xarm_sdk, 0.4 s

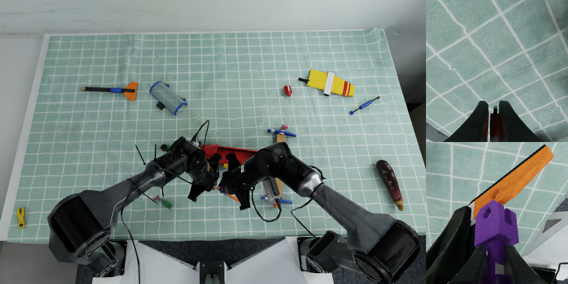R 166 -37 152, -9 44 -89, -97 -23 -2, 12. L 188 -2 96, -11 -26 -96, 85 -53 5, 6. Camera 6 0 928, 36 -1 -93, -2 -100 0
right.set_servo_cartesian([165.9, -36.9, 152.2, -179.0, 26.6, -76.3])
right.set_gripper_position(96)
left.set_servo_cartesian([187.9, -2.4, 96.0, 176.8, 16.2, 57.1])
left.set_gripper_position(47)

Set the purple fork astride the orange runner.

right.set_servo_cartesian([165.9, -36.9, 140.3, -179.0, 26.6, -76.3])
right.set_gripper_position(67)
left.set_servo_cartesian([187.9, -2.4, 96.1, 176.8, 16.2, 57.1])
left.set_gripper_position(0)
